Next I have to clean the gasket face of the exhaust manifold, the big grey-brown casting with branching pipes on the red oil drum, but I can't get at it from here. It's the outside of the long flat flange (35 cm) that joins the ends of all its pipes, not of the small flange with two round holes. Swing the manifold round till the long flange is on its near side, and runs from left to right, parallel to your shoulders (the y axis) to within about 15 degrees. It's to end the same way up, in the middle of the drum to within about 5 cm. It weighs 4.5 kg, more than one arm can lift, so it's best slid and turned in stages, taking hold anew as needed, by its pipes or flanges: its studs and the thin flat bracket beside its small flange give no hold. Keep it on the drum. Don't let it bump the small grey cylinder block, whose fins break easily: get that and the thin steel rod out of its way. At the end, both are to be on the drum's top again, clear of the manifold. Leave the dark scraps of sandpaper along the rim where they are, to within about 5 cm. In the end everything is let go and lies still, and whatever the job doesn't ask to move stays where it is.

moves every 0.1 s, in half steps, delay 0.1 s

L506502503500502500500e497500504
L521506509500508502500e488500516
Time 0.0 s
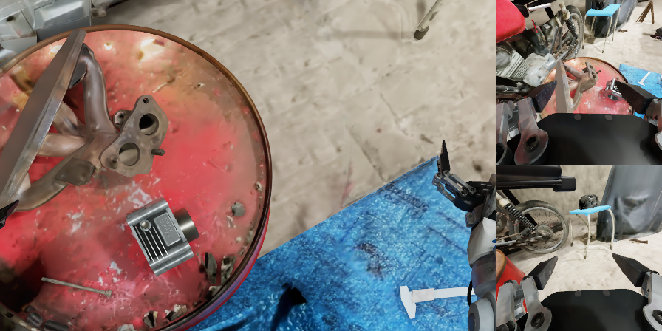C573 R589745339505528596600500495102e580736177 L418707314548557567582499443101e392677176

L546512519501518506500e475502535
L569518526503528508500e464502553
L591522527505536511500e455498572
L607528527504542515500e449494588
L622532521503548519500e449490606
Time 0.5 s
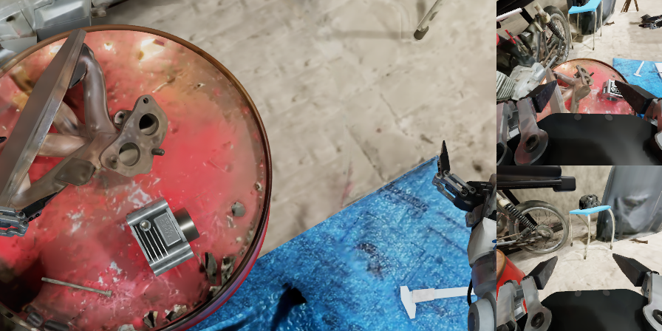C573 R589745339505528596600500495102e580736177 L433711320556560557567507426101e385677188

L632536511505554521500e451482620
L632542499507560525500e455472629
L628548484506562529500e464462636
L617552472508564531500e476450642
L600558462509566534500e488440642
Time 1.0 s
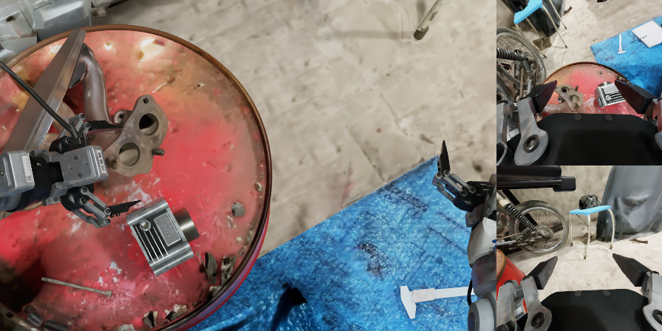C573 R589745339505528596600500495102e580736177 L468723321562573527513524404101e374668223

L579562455509566538500e502430642
L558564450508566540500e515422637
L531564450508564542500e528416627
L509562451506560541500e538412615
L483554461508556542500e546408600
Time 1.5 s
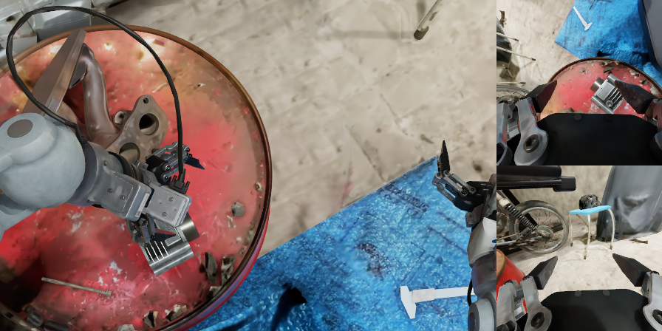C573 R589745339505528596600500495102e580736177 L481737311544590505456526414101e376651253

L466548469508552542500e553412584
L455540475505546539500e555418570
L450530485503540535500e554426558
L448522495504534531500e550436544
L454514499505526525500e542448530
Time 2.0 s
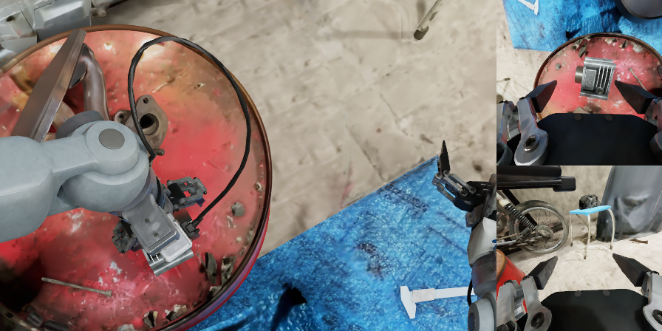C573 R589745339505528596600500495102e580736177 L471748305509600498416507446101e390630273

L462508501503518519500e531460521
L478504499502510512500e519478511
L492500499501504504500e507492505
hold
hold
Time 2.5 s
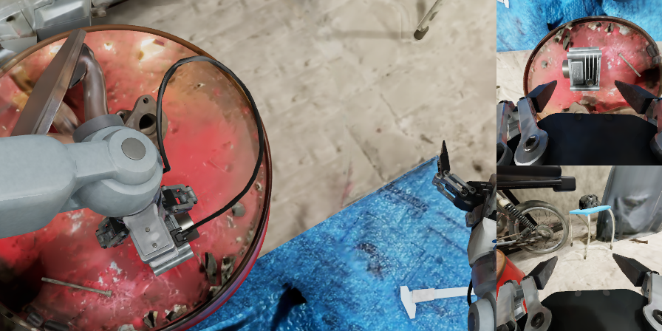C573 R589745339505528596600500495102e580736177 L466749305500600500412500453101e395623277

hold
hold
L500512500500498500500
L500524500
L496532497498496502500
L496526497
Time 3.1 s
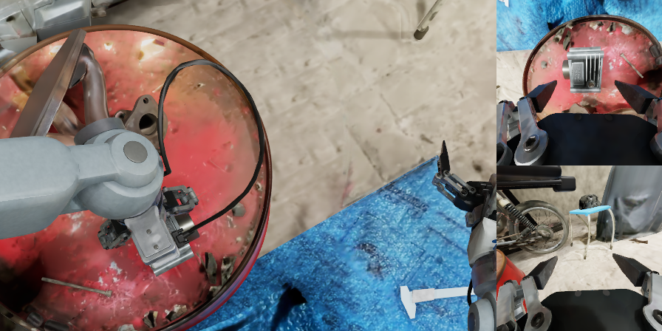C573 R589745339505528596600500495102e580736177 L467752305500600500412500452101e396624279

L498526498500496500500
L498528498
L498532498
L498526498
L498524500
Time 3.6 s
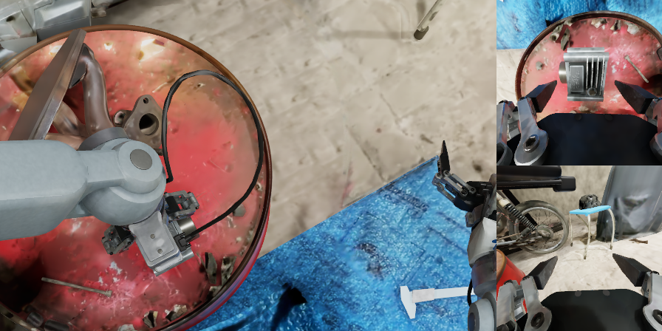C573 R589745339505528596600500495102e580736177 L467758305500600500413500450101e398626282

L498526500
L498526500
L498524500
L498514502500498502460
L498504502500498502460
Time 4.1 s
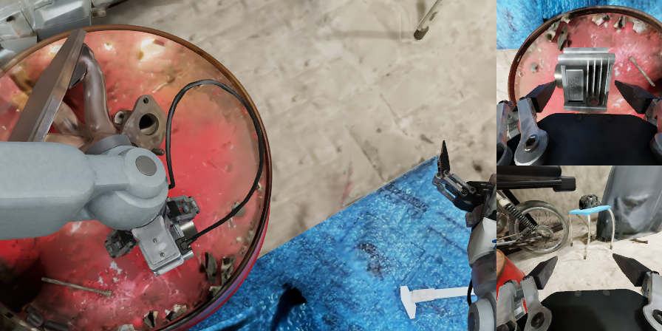C573 R589745339505528596600500495102e580736177 L466764305500600500413500450097e400628285

L500500502500500500460
L498502500498500500460
L498502498498498500460
L496502497500498500460
L496502497500500500460
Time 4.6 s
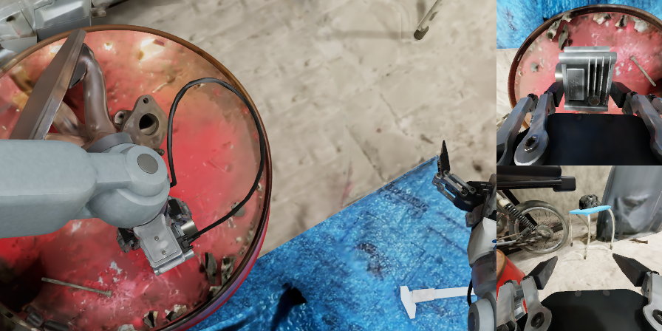C573 R589745339505528596600500495102e580736177 L467764305500600500414500450069e400628286

L496494497
L496486499
L498476500
L507466505
L507464507
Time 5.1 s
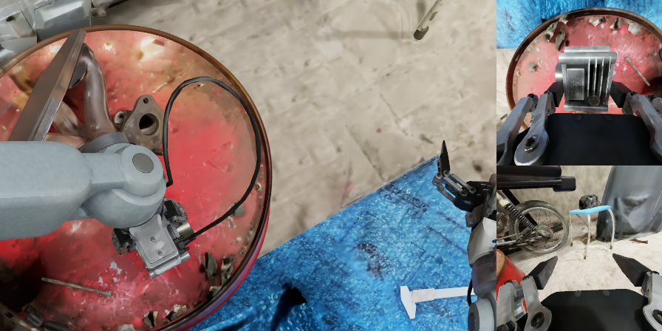C573 R589745339505528596600500495102e580736177 L465761304499600498414499450069e399627283

L507464507
L507464507
L507464505
L507464505
L507470507
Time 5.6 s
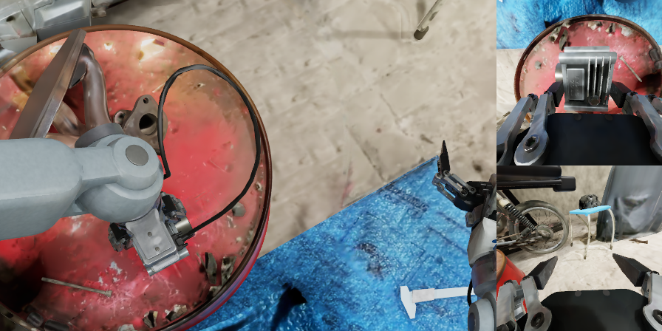C573 R589745339505528596600500495102e580736177 L465753304499600498414498450069e396624279

L507470507
L505466507
L507462507
L507462509
L509462509
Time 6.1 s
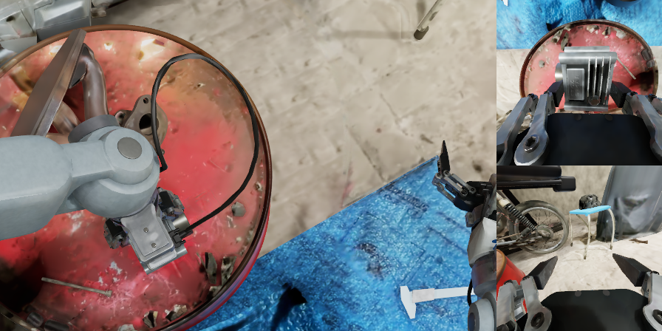C573 R589745339505528596600500495102e580736177 L465748304499600498414498450069e394623276

L507464507
L507464507
L507470507
L507468509
L507466507
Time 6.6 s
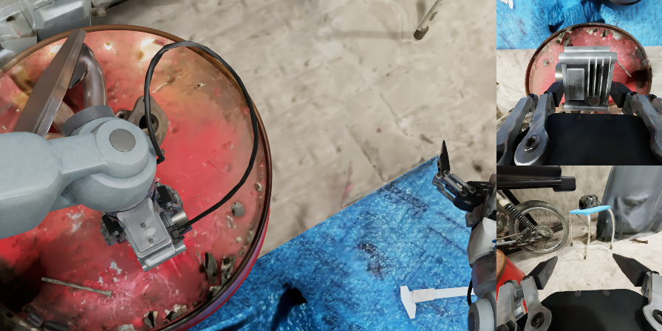C573 R589745339505528596600500495102e580736177 L465740304499600498414498450069e392621272

L507462509
L507462509
L507462509
L507462507
L505462507
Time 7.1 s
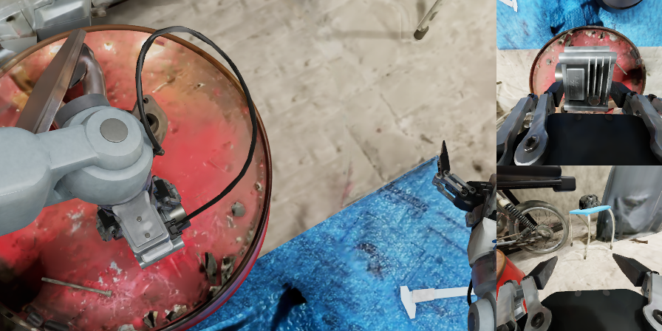C573 R589745339505528596600500495102e580736177 L465733304499600498414498450069e391619269

L505470509
L507470509e505480491
L505466507e508474487
L503464510
L503464508
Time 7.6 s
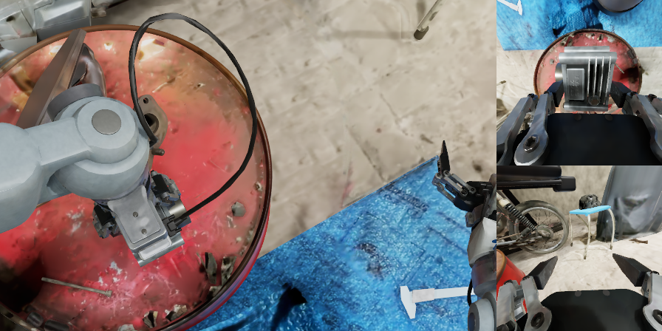C573 R589745339505528596600500495102e580736177 L466726304500600498414499450069e391616265

L503462508
L505460511
L505462511e510468483
L505470511e514464484
L501482510
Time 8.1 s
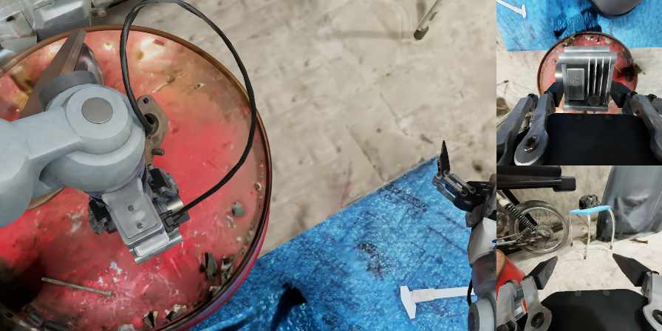C573 R589745339505528596600500495102e580736177 L466719304500600498413499450069e391613262

L501492508
L503494507
L503494507
L503492507
L503492507
L503494505
L503496505
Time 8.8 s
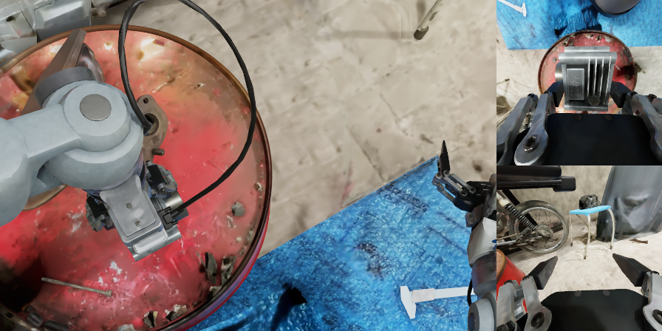C573 R589745339505528596600500495102e580736177 L466718304500600499413499450069e392611261

hold
hold
hold
hold
L501502508500498502490e507496509
L501508533500496502490e520492527
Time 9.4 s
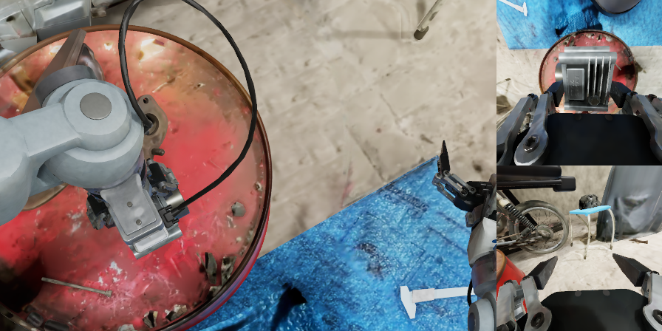C573 R589745339505528596600500495102e580736177 L466718305500600499414499450069e394610264

L507516568501494504490e537490552
L514526597503492507490e556494577
L528540615503492507490e571504597
L545558622501494504490e581522609
L564574616500494500490e587540611
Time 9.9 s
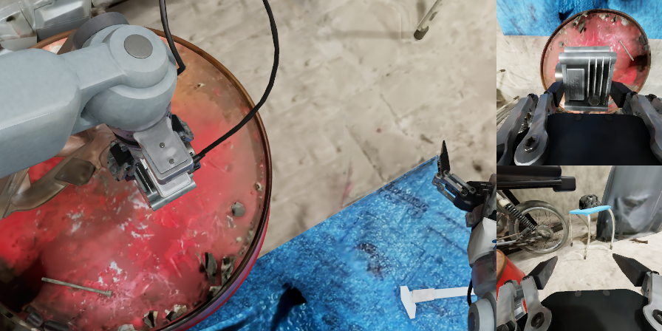C573 R589745339505528596600500495102e580736177 L472726328495600501416497446069e407612281

L578584602e588558605
L585590583499498496490e583570595
L584588561497498493490e574572577
L567574540497498495490e557562555
L541548522e536542533
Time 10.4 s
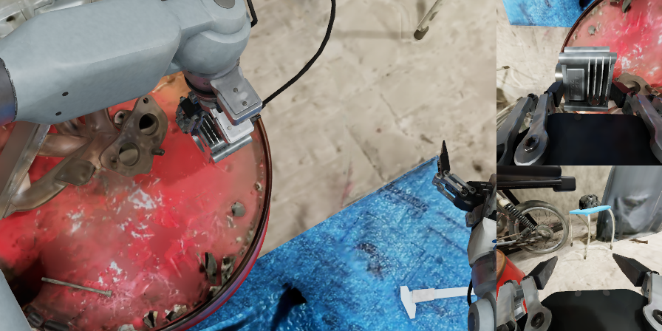C573 R589745339505528596600500495102e580736177 L492746347499600499417499444069e425623301

L517520510e512518512
L503504505
hold
hold
hold
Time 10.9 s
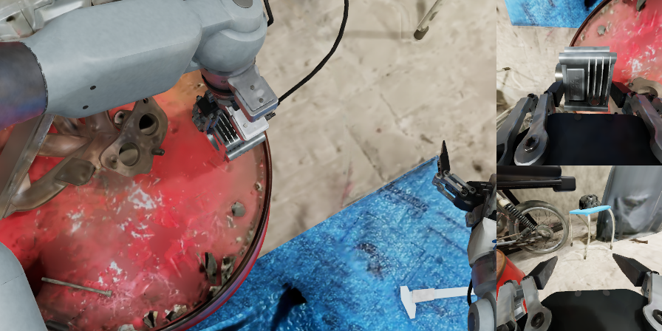C573 R589745339505528596600500495102e580736177 L495749348499600499417499444069e429628305

L498512502
L498524500
L498532500
L498528498
L496528499
L496528499
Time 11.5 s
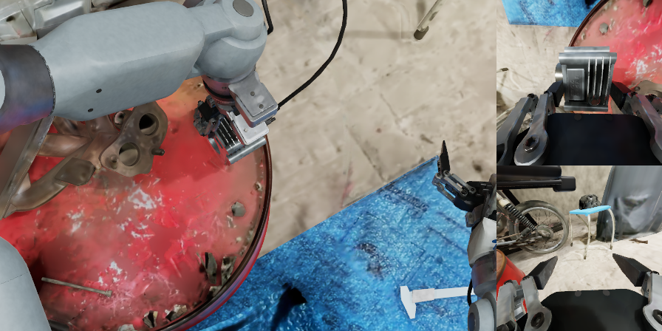C573 R589745339505528596600500495102e580736177 L495754348500600499417499444069e430631306

L496532499
L496530499
L496528499
L496522499
L496518499
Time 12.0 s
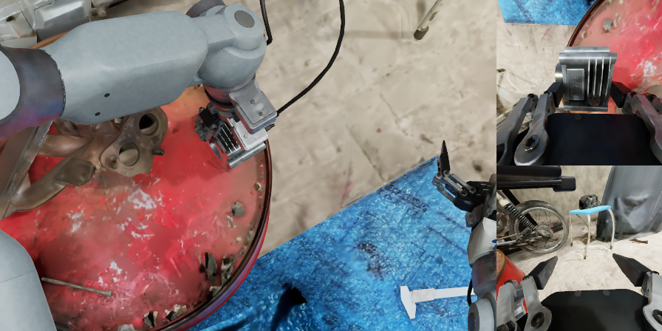C573 R589745339505528596600500495102e580736177 L495761348499600499417499444069e432634307

L496516499
L496516499
L496510499500500500524
L496504499500500500524
L496502499500500500521
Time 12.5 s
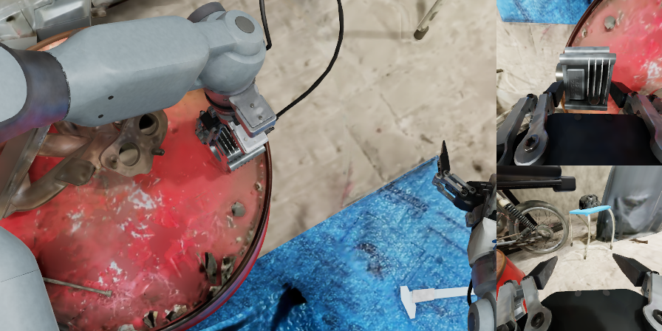C573 R589745339505528596600500495102e580736177 L495763349500600500417500444085e432635308

L495506495498500500507
L495506495
L496506497
L497504495
L497492495
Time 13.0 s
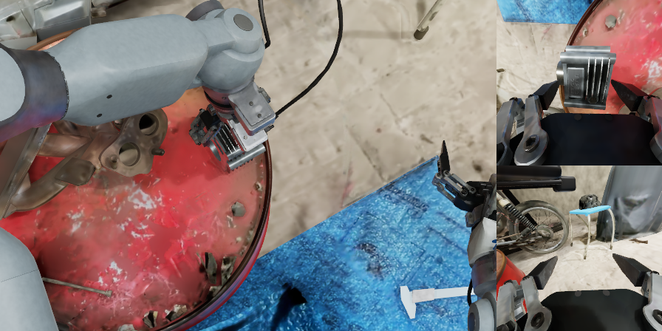C573 R589745339505528596600500495102e580736177 L495763349500600500417500444091e432635307

L498478498
L500468500
L502468502
L504468501
L504466501
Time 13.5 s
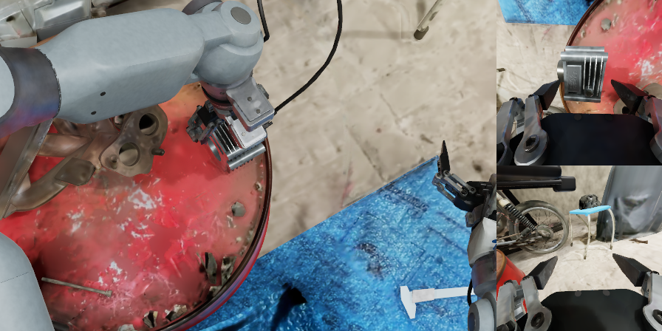C573 R589745339505528596600500495102e580736177 L494757348500600499417499444091e430632306

L504466501
L502472500
L502486500
L502494498
L502496498
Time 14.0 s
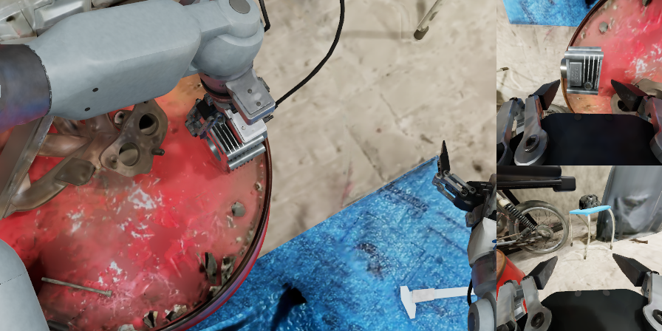C573 R589745339505528596600500495102e580736177 L494753349500600499417499444091e429630305

hold
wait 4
L496490501
L490478503
L487472504
L492480503
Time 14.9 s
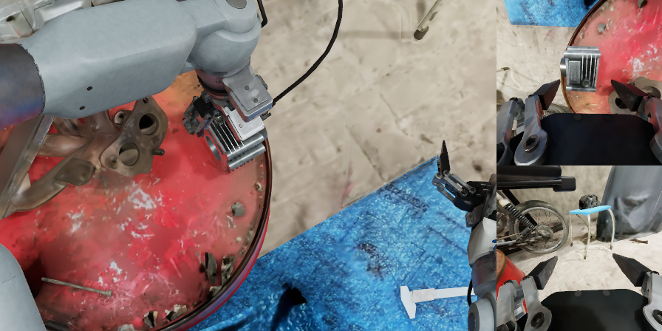C573 R589745339505528596600500495102e580736177 L493749349500600499417499444091e427628304

L485488504500502500487
L477490505500504500487
L470490510502504500490
L471492508
L471494506500504502500
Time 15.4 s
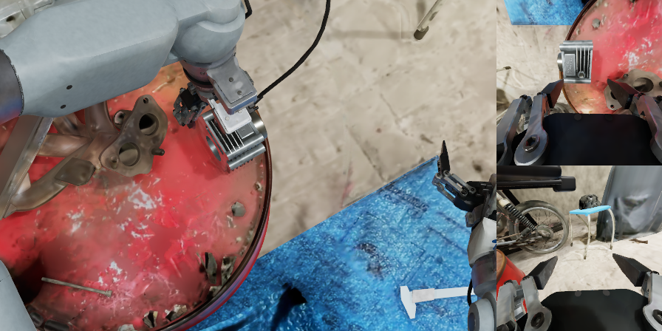C573 R589745339505528596600500495102e580736177 L489746350500600500416500446080e424627302

L471494506
L470496510500504500477
L468498512500504500477
L466500509500504500484
L468500510502506502500
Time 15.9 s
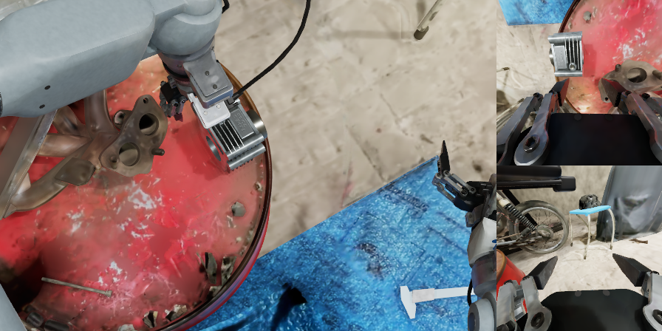C573 R589745339505528596600500495102e580736177 L481745352500600499413500450058e419627299

L468500510502506502500
L471500508500506500500
L468500510
L468502510500504500500
L470502510
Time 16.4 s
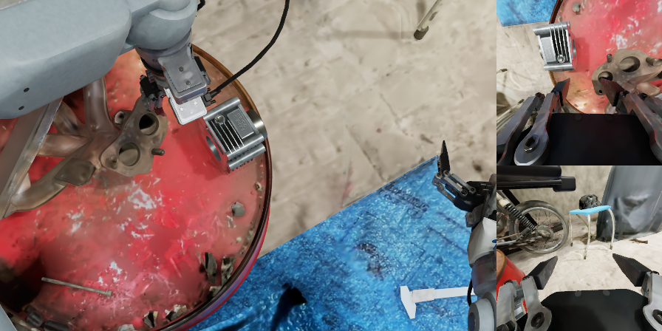C573 R589745339505528596600500495102e580736177 L474745353500600499411499455058e416627297

L470502510500504500500
L468500512
L468500512502504500500
L468500510
L471502508500504500500
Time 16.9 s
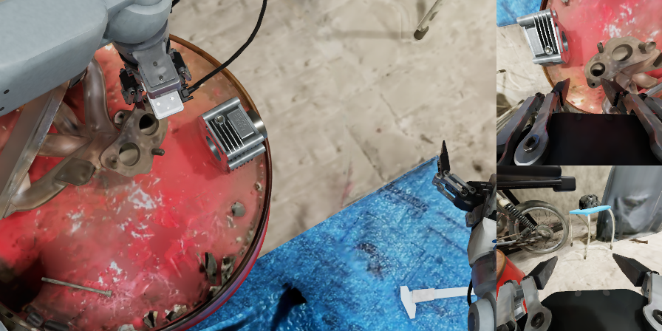C573 R589745339505528596600500495102e580736177 L467745355500600499409500458058e412628295

L470502510
L468500510500504502500
L468500510
L468500510502504500500
L466502509502504500500
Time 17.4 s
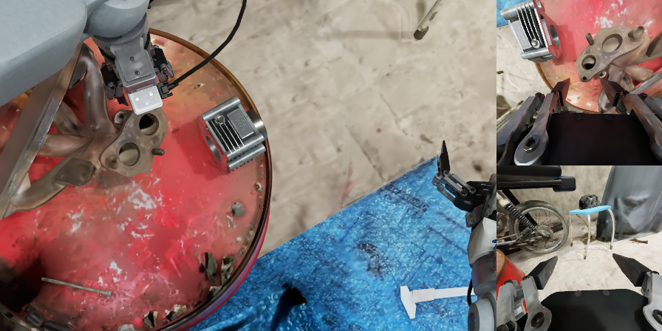C573 R589745339505528596600500495102e580736177 L460744357500600499407499462058e409628294

L469502508500504500500
L473502508
L470502510500504500500
L468502510500506500500
L466502509500506500500
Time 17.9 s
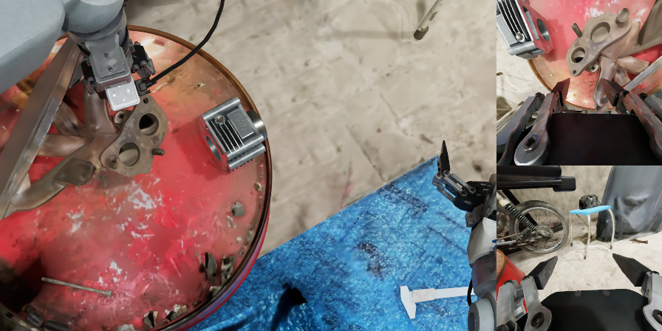C573 R589745339505528596600500495102e580736177 L454745358500600499406500466058e406629292

L468502510500506500500
L470502510500506500500
L471504508500506502500
L473504506
L479504503500502500500
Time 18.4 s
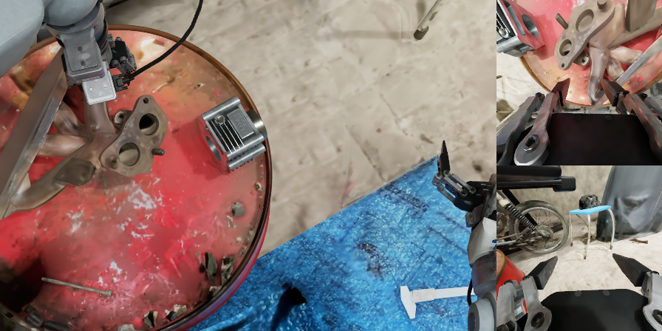C573 R589745339505528596600500495102e580736177 L446744361499600499404499472058e404630290

L481508503
L483512504
L483514504
L484512502500502500500
L484510502
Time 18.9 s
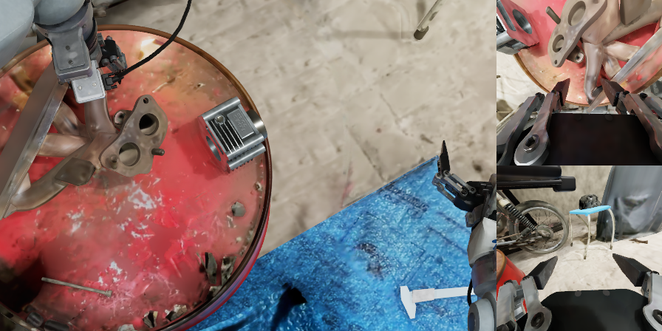C573 R589745339505528596600500495102e580736177 L443746362500600500404500474058e403631290

L486510500
L488510500
L488510500
L488508500
L488508500
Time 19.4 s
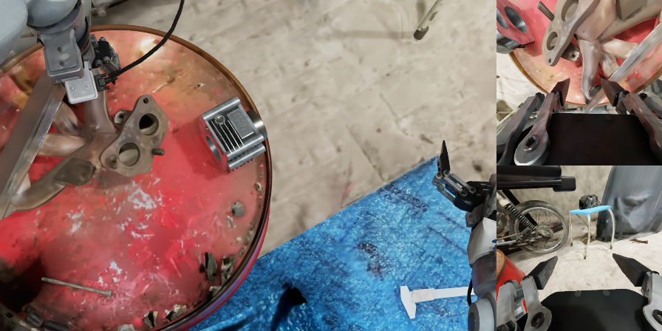C573 R589745339505528596600500495102e580736177 L440747362500600500403500474058e402633289

L490510503
L488510502
L488510500
L488508500
L488508500
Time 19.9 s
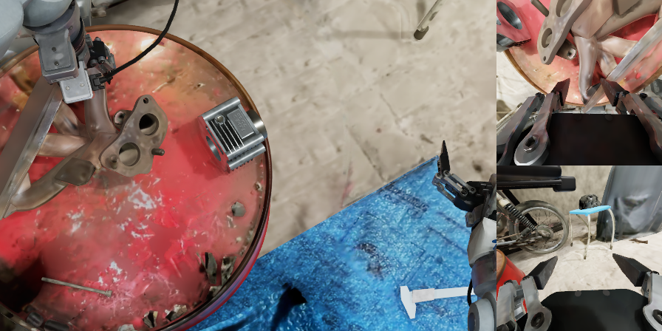C573 R589745339505528596600500495102e580736177 L438749363500600500403500474058e402633289

L488508500500502502500
L490508501
L496506499
L496506499e508494503
L496504499e506492503
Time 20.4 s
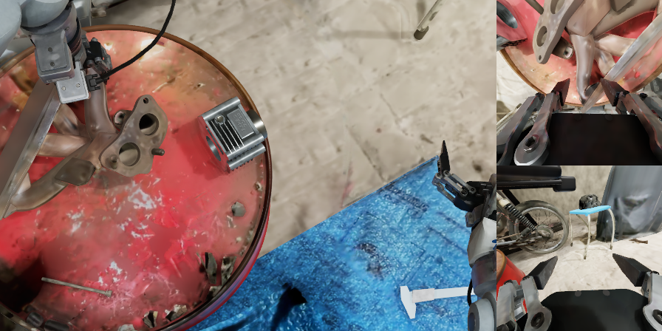C573 R589745339505528596600500495102e580736177 L437750363500600500403500475058e402634289

L496502499
hold
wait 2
L500512502
L501524504
L500532502
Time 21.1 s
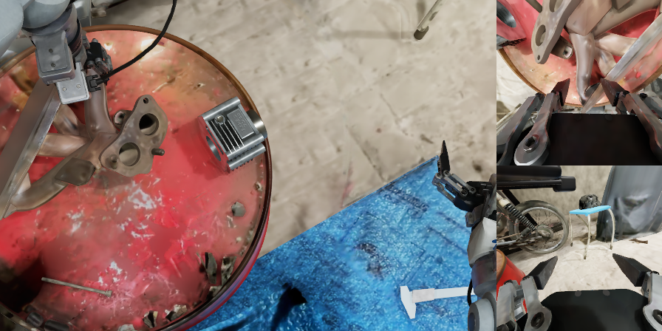C573 R589745339505528596600500495102e580736177 L437752363500600500403500475058e403634290

L500528502
L500526502
L500526502
L500528500
L500526502e514502512
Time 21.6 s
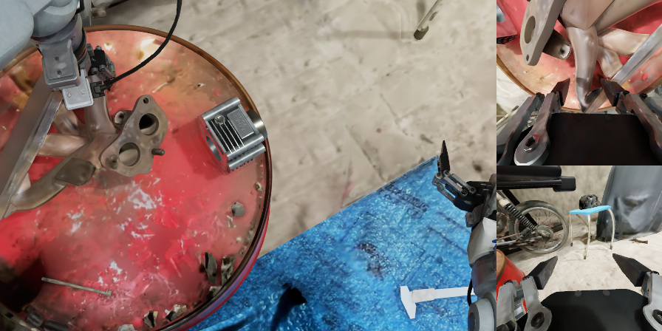C573 R589745339505528596600500495102e580736177 L437759364499600500403499475058e405636293

L500522502e516498512
L496520499
L496520499
L496518497
L496516497
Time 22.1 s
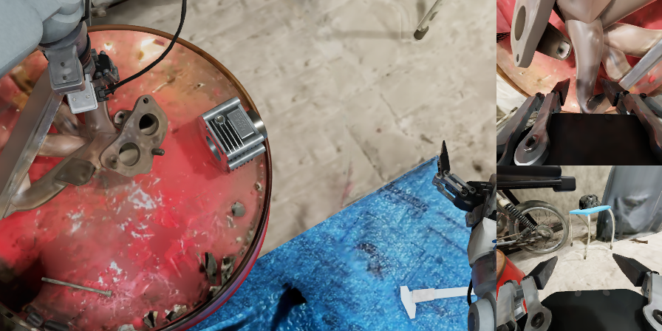C573 R589745339505528596600500495102e580736177 L437763364500600500403500475058e407637295

L498512500
L500512498
L500512500e513494508
L498512500e515494508
L494510499
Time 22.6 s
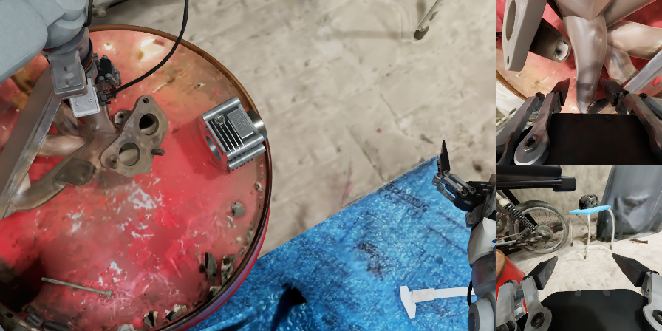C573 R589745339505528596600500495102e580736177 L438766364500600500403500475058e408638296

L496508501
L498508500
L498510498
L500512500
L500512500
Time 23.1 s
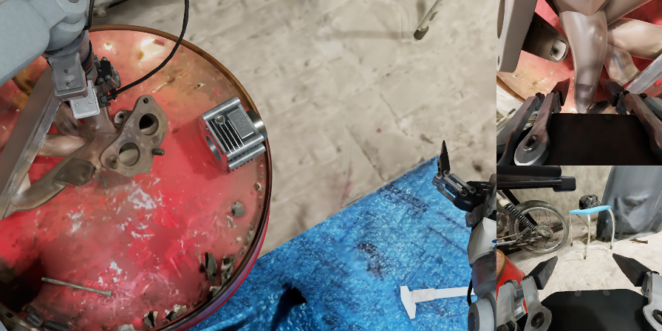C573 R589745339505528596600500495102e580736177 L437768364500600500403500475058e409638297

L498512500e513496508
L498510500e515494508
L496508499
L496504501500502500460
L500502500500502500460
